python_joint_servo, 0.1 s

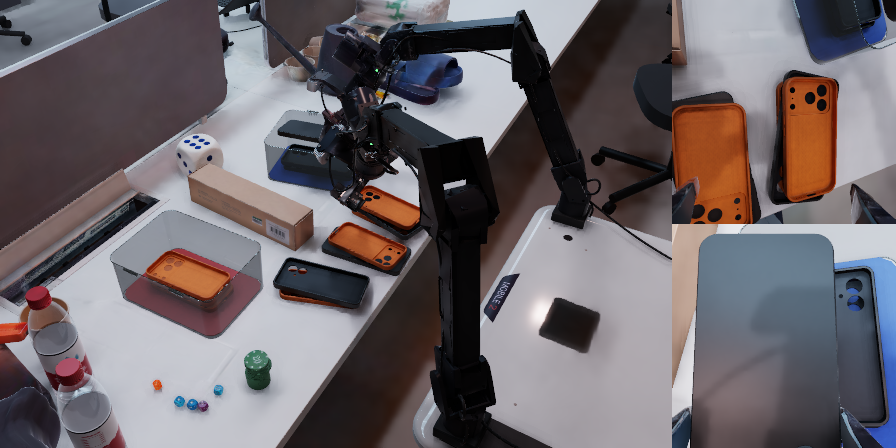R joints 16 117 107 -47 -5 9, 502 -140 141, 46 24 -85, 19 -97 -17, 81. L joints -40 102 87 -42 5 -38, 341 -1 148, 32 -42 -85, -12 -91 40, 87. Camera -120 866 853, 40 -66 -63, -85 -52 0
right.servo_j([0.277, 2.047, 1.863, -0.816, -0.087, 0.161])
right.gripper.move(0.081)
left.servo_j([-0.693, 1.780, 1.518, -0.738, 0.089, -0.660])
left.gripper.move(0.087)

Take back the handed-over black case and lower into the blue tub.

right.servo_j([0.237, 2.119, 1.955, -0.866, -0.045, 0.061])
right.gripper.move(0.068)
left.servo_j([-0.813, 1.828, 1.513, -0.698, -0.113, -0.732])
left.gripper.move(0.089)
